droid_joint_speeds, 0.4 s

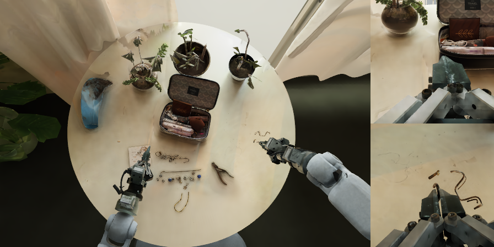R joints 58 32 -118 105 61 -10 -20, 494 -177 90, 31 49 -82, 94 -27 20, 5. L joints 100 -69 -30 -128 -15 10 -4, 416 225 98, 95 -12 -27, -13 -99 -1, 0. Camera 269 71 1353, 20 3 -98, 15 -99 0

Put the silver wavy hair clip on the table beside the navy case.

[-0.20, 0.06, 0.00, -0.09, -0.04, 0.13, 0.11, 1.00, 0.00, 0.00, 0.00, 0.00, 0.00, 0.00, 0.00, 1.00]
